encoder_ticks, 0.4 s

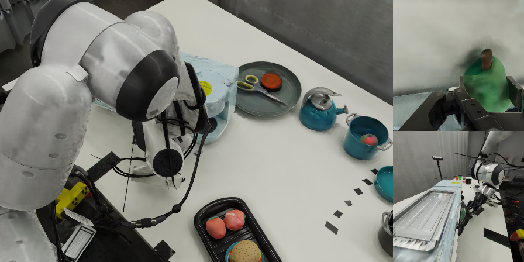R joints -10 33 23 -136 126 149 -154, 463 214 28, 38 64 -67, -67 69 29, 53. Camera 29 -393 982, 45 44 -78, 70 -72 0
1932,2424,2310,503,3486,3747,296,53

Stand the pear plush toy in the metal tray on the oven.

1930,2403,2314,471,3505,3737,280,12
